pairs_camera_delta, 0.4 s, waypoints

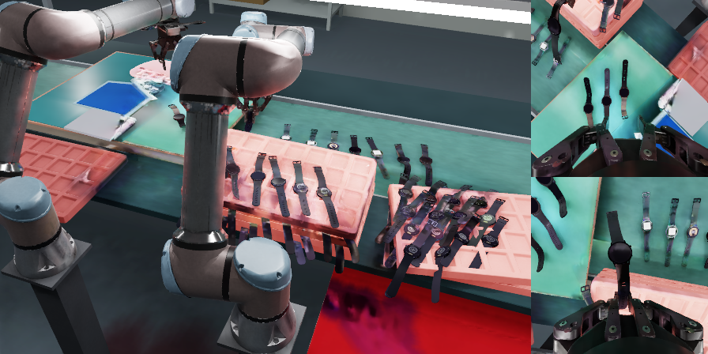R -48 -187 1479, -5 90 43, 98 12 -13, 19. L -326 -393 1634, 0 79 61, -93 23 -30, 60. Camera 940, 0 -79 -61

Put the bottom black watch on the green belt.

R: position x=+46 y=-33 z=+127 rotation rx=-4.2 ry=+3.5 rz=+3.1 grip=-18 | L: position x=+0 y=+0 z=+0 grip=+1
